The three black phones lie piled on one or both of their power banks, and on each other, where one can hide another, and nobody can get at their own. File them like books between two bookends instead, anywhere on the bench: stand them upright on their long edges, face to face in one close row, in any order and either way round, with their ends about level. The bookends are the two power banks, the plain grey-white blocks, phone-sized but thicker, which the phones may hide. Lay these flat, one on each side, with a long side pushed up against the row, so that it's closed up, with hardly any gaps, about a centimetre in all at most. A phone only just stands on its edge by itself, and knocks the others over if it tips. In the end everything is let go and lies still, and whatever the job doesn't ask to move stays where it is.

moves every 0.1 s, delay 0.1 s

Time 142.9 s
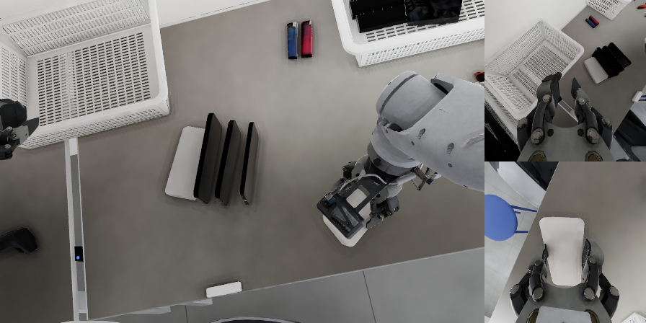C570 R511709291462586467445507583066e563601260 L386659325551558564578500437017e332629209

R499478501494531497490
R492481502495531499490
R487484505496531500490
R484488507497532501490
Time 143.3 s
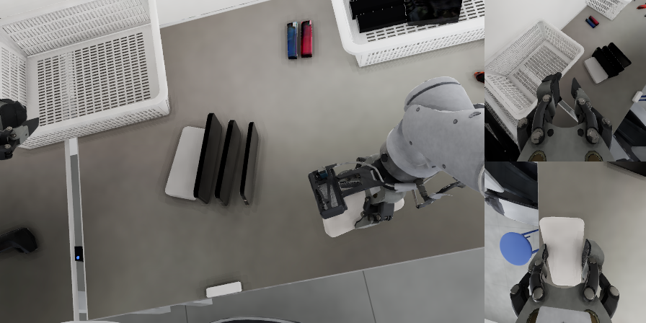C570 R508702292452585480487515598066e569596253 L386659325551558564578500437017e332629209

R484492508497532500490
R484496508498531501490e507495490
R484499509499531501490
R486502508499532500490
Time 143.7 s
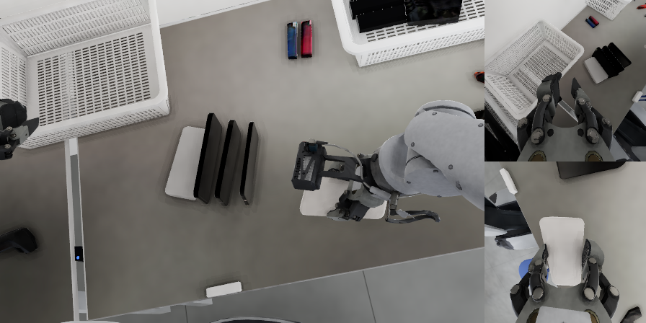C570 R502700297447585503533517593066e573595248 L386659325551558564578500437017e332629209

R486503508499532500490
R486504507500531500490
R486506508501531499490e500515499
R486507507500531498490e496519504
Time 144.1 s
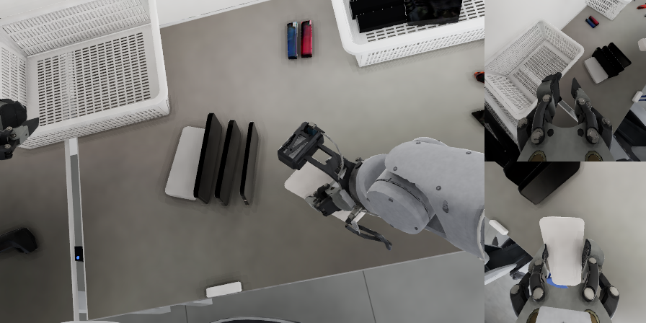C570 R497701303457585529572513568066e573599247 L386659325551558564578500437017e332629209

R486509505500531498490
R486510505500530497490
R485510504500529496490
R485510505500529495490
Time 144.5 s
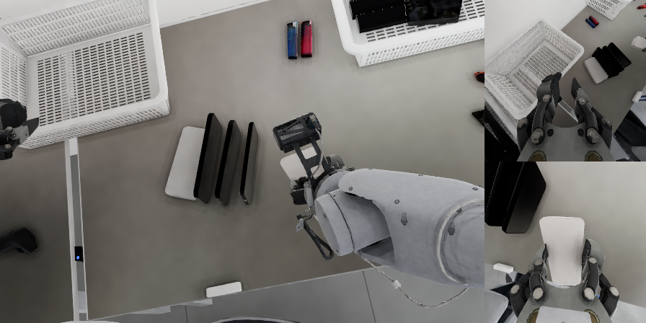C570 R495704308480586548596507527066e568607252 L386659325551558564578500437017e332629209

R484511505499529496490
R483516509498525497490
R486518518499523493490e440490553
R488523523500516493490e443497542
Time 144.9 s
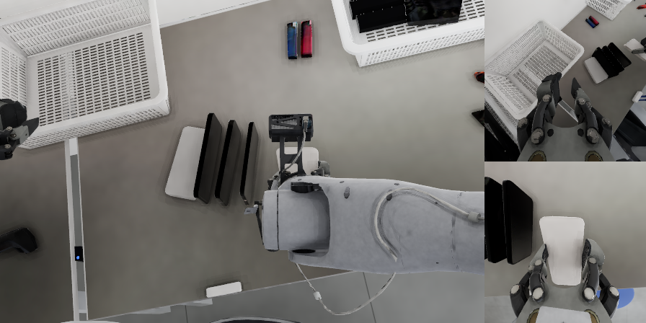C570 R489709311499587549600506492066e555613263 L386659325551558564578500437017e332629209

R488527523501509494490e450504530
R492522513500502496490
R499517503
R502511498
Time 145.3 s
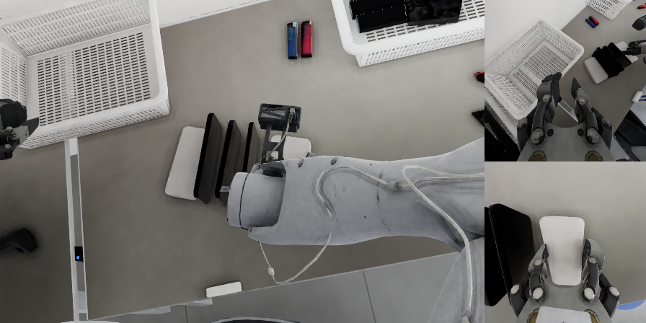C570 R486718317506587550599502484066e542613272 L386659325551558564578500437017e332629209

R503506498e487489509
R503503499500500498519e486484511
R504500501500500498519
R504495500500500498516
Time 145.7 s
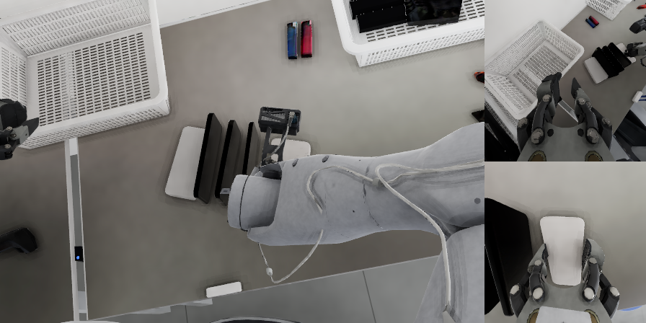C570 R485719317506587550599502484081e539610274 L386659325551558564578500437017e332629209

R505489500e495480507
R514481497499498498500e502467506
R522473498500494497500
R538477496500493498500
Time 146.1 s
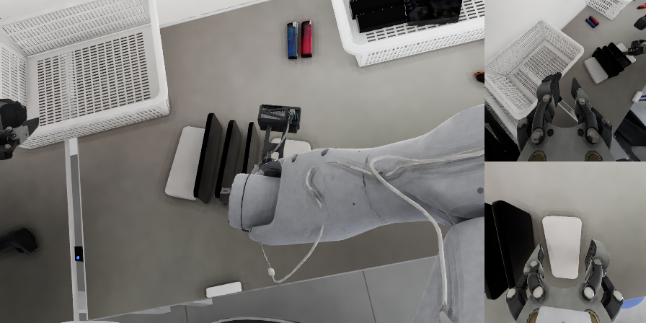C570 R487712316504587550599502488083e541602275 L386659325551558564578500437017e332629209

R549485493500493498500
R553502491499493497500
R549515492499493497500e516487490
R537525493499496497500
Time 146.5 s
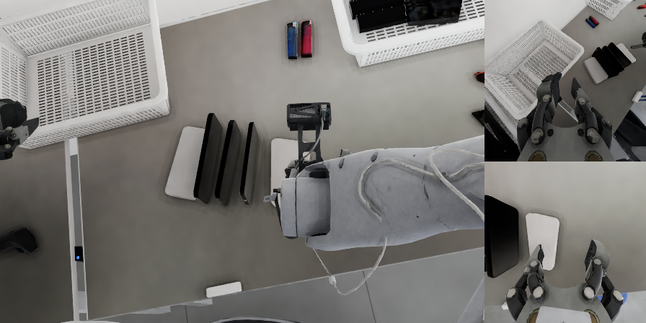C570 R502711314497586551600503502083e550594271 L386659325551558564578500437017e332629209

R525528496499498497500
R513522497
R508515497
R505507498
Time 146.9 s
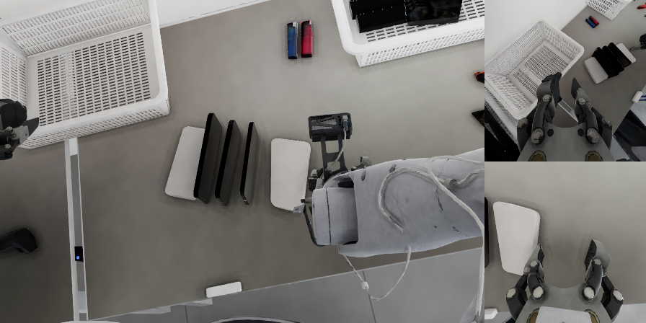C570 R507719313496587550600502504083e550596271 L386659325551558564578500437017e332629209

R506503499
R506501500
R506501500
R506501500
R506501500
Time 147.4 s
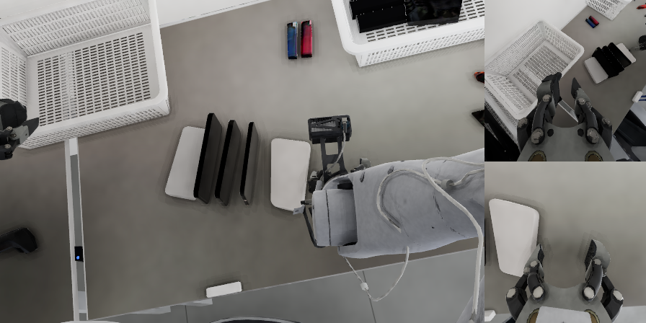C570 R508720313497587550600502504083e550597271 L386659325551558564578500437017e332629209

R504500500
R503500501
hold
hold
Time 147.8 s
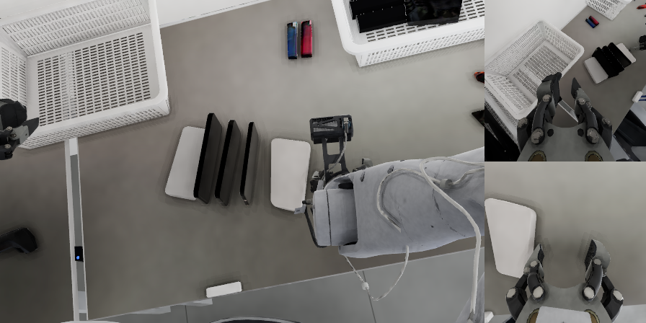C570 R509720313498587550600500504083e550597271 L386659325551558564578500437017e332629209

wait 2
R499500499500504500500
R497500499500509500500
R491501497500514501500
R488502496500518501500
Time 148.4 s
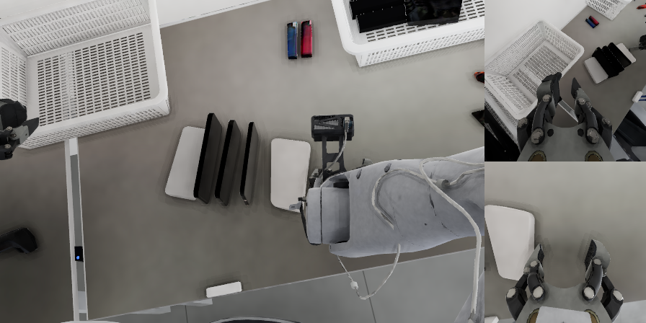C570 R508719313505586550600500491083e549600271 L386659325551558564578500437017e332629209

R485502497500513501500
R483502499499507501500
R483501501
R482501503
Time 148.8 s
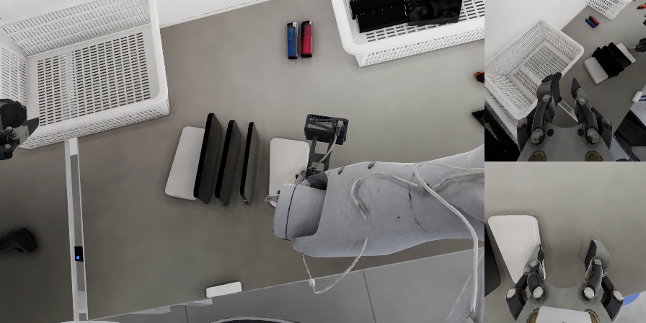C570 R503720312511587548597500477083e546605272 L386659325551558564578500437017e332629209

R482501502e483499509
R482501502e481497510
R482499504
R483499504
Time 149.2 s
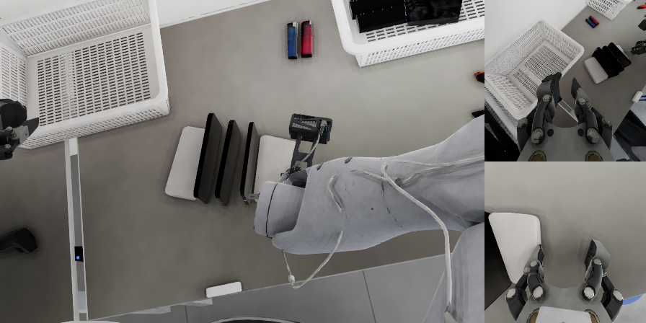C570 R496720313511587548597500477083e541606275 L386659325551558564578500437017e332629209

R483500503
R482501502
R482500502e481497507
R482500502e479495508
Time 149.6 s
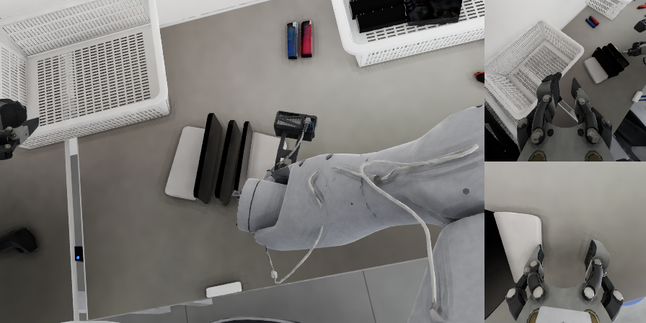C570 R490720314511587548597500477083e536606276 L386659325551558564578500437017e332629209

R482499504
R482499504
R483500503
R482500502
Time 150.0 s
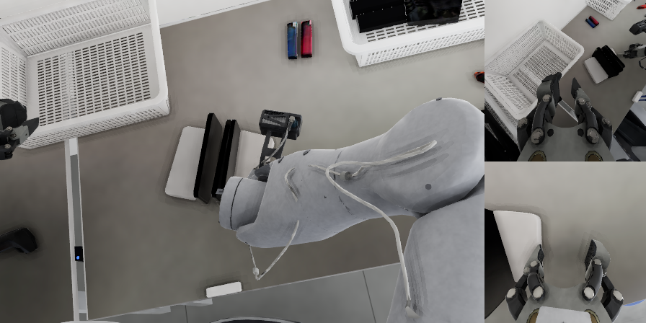C570 R484720316511587548597500477083e529606279 L386659325551558564578500437017e332629209

R483500502e481496505
R484500502e480494505
R487499503
R489499502
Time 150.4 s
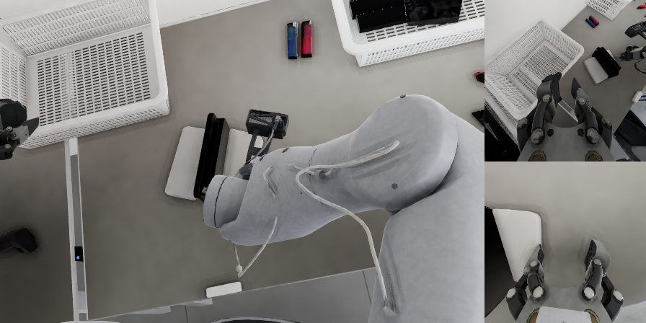C570 R479720317511587548597500478083e524605280 L386659325551558564578500437017e332629209

R492500501
R494500500
R496501499e491495502
R497501499e492495502
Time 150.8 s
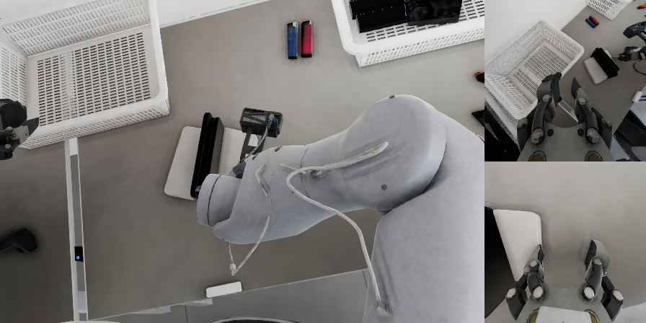C570 R477720317511587548597500477083e521605280 L386659325551558564578500437017e332629209

R497499501
R497499501
R498499501
hold
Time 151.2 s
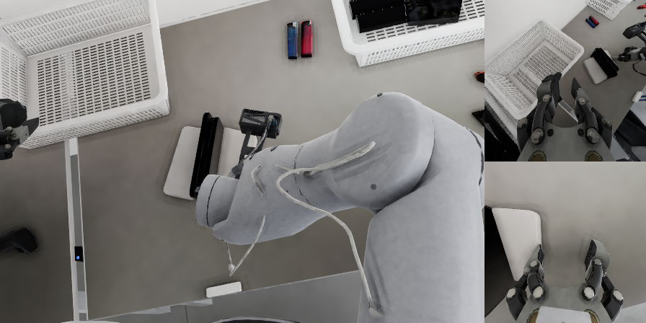C570 R477720317511587548597500478083e520604280 L386659325551558564578500437017e332629209

hold
R502500500
R505500499
R514496497
R522493496
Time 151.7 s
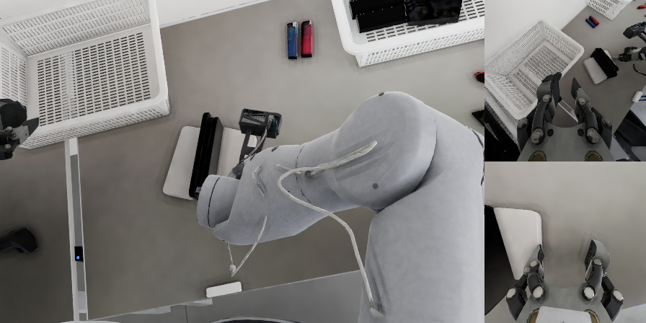C570 R478719316510587548598501478083e522602280 L386659325551558564578500437017e332629209

R529483496
R532475496
R528469498
R523467498
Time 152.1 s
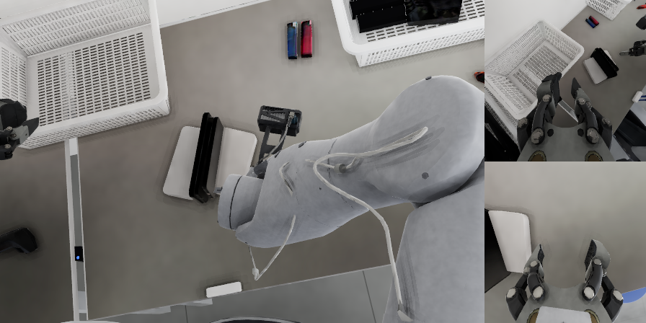C570 R488710315510587548598501478083e530594279 L386659325551558564578500437017e332629209

R516474498
R511482499e505478497
R507492498e499486499
R504497500
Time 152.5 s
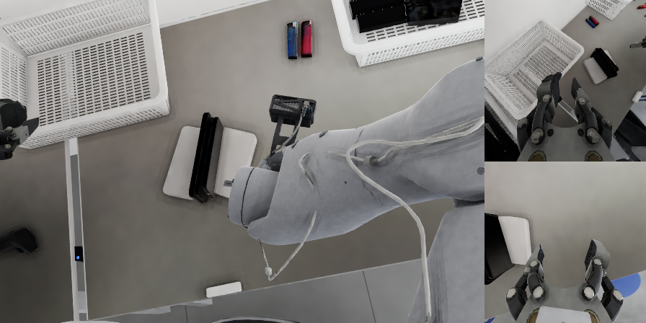C570 R492702314510587549598501478083e535587278 L386659325551558564578500437017e332629209

R502500498
R502501498
R502501499
R502501499
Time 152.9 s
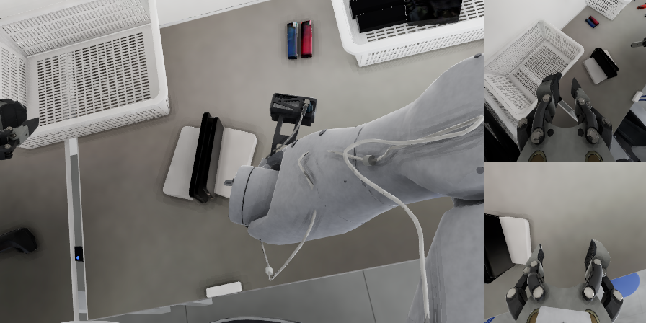C570 R492702314511587549598501478083e534585278 L386659325551558564578500437017e332629209

hold
hold
hold
hold
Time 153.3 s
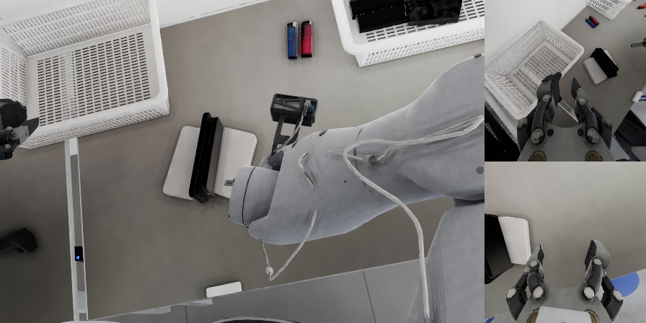C570 R492702314511587548597500478083e534585278 L386659325551558564578500437017e332629209

hold
hold
hold
hold
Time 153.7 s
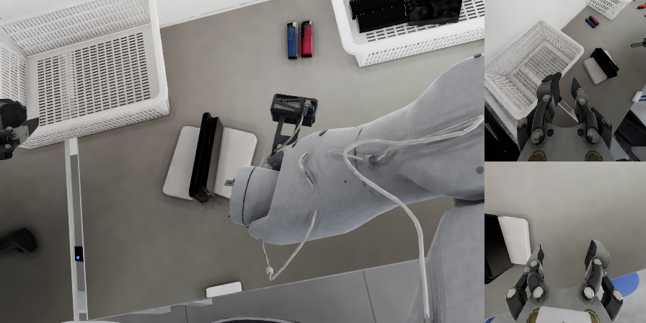C570 R493702314511587548597500478083e534585278 L386659325551558564578500437017e332629209

done
